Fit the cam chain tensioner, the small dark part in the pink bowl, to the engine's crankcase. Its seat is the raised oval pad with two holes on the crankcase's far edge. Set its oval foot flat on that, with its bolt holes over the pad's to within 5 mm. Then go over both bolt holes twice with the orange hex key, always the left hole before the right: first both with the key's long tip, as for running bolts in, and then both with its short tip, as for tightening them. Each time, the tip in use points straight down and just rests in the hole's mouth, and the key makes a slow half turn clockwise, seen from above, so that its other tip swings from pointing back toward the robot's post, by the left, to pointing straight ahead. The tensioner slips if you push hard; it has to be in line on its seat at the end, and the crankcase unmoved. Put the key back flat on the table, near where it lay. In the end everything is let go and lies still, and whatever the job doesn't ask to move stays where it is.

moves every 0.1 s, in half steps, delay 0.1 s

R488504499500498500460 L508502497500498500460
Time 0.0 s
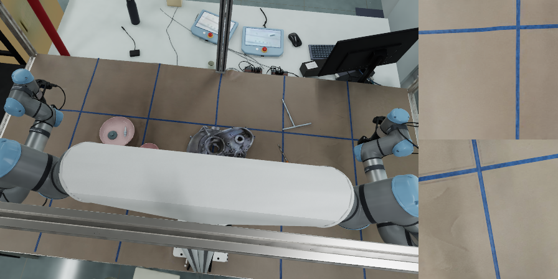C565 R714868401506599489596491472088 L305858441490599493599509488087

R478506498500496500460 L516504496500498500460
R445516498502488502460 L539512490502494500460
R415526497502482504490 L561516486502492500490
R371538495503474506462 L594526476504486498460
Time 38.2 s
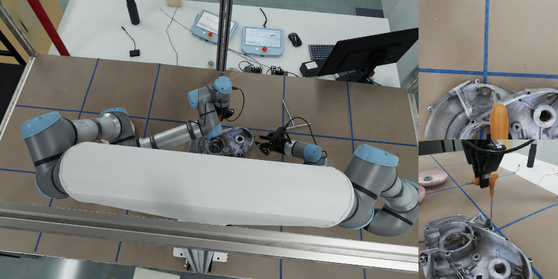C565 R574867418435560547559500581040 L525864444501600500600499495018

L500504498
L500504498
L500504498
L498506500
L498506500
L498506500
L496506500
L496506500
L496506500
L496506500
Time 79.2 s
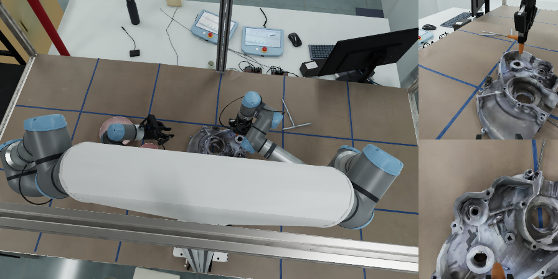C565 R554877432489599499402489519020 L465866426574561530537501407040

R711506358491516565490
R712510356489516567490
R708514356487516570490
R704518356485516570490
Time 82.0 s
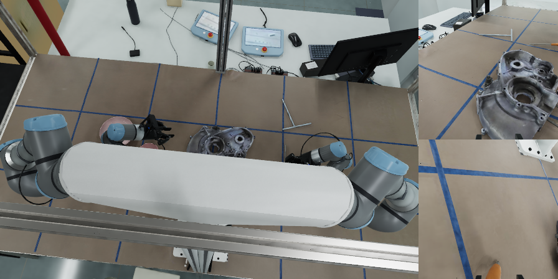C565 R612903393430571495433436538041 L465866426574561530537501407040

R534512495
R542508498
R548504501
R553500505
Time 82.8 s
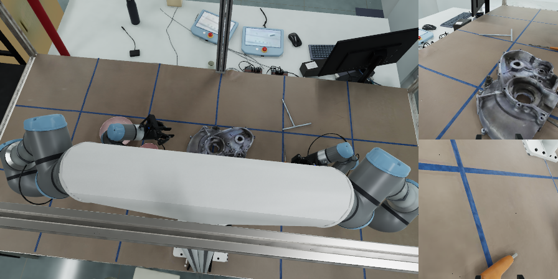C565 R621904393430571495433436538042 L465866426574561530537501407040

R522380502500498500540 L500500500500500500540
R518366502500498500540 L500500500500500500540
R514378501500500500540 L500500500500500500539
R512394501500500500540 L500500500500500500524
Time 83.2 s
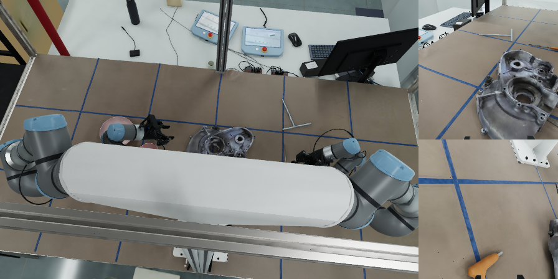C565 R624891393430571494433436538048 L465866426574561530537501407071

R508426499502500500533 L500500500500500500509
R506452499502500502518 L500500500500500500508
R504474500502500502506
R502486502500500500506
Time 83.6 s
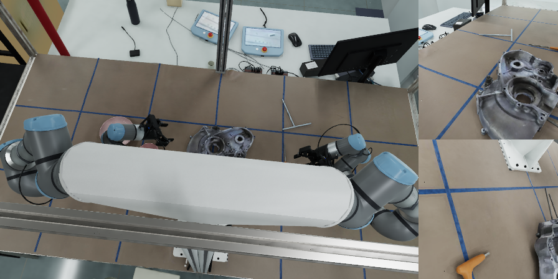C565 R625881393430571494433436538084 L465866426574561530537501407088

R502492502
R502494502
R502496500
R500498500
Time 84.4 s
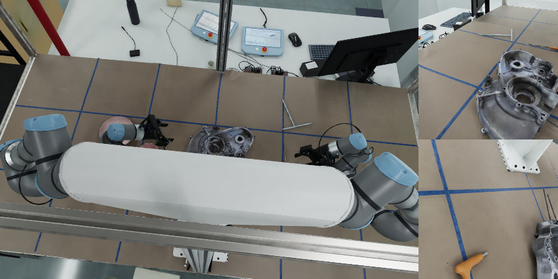C565 R625880393430571494433436538088 L465866426574561530537501407088

hold
hold
hold
hold
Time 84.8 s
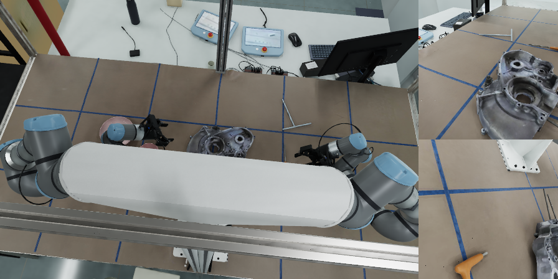C565 R625880394430571494433436538088 L465866426574561530537501407088

hold
hold
hold
hold
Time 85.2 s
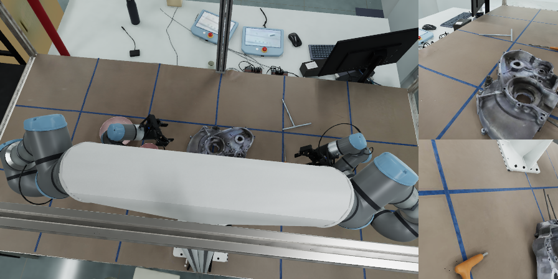C565 R625880393430571494433436538088 L465866426574561530537501407088

hold
hold
hold
hold
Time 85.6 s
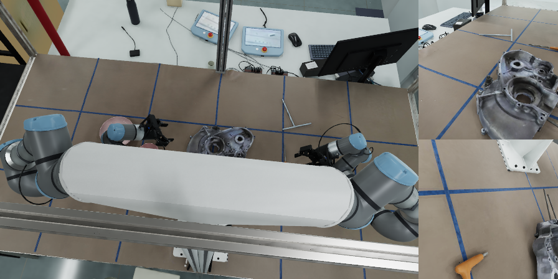C565 R625880393430571494433436538088 L465866426574561530537501407088

done
